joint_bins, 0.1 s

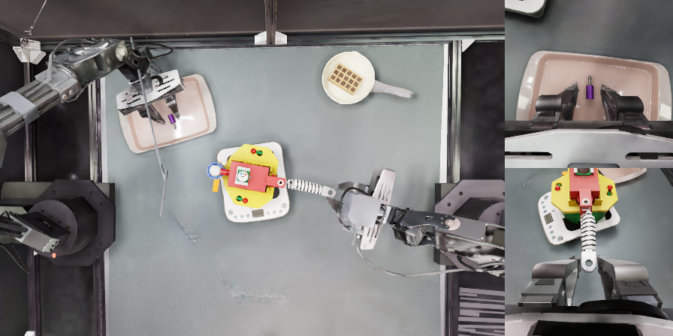R joints -8 -17 57 -44 8 46, 78 -127 120, 20 68 -71, 97 -24 4, 19. L joints 60 22 21 -23 65 -42, 252 238 29, -45 -19 -87, -37 93 -1, 29. Camera 149 -1 773, -3 6 -100, 0 -100 -6

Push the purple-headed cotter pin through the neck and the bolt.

129 127 129 126 129 131 0 128 128 128 128 128 128 130
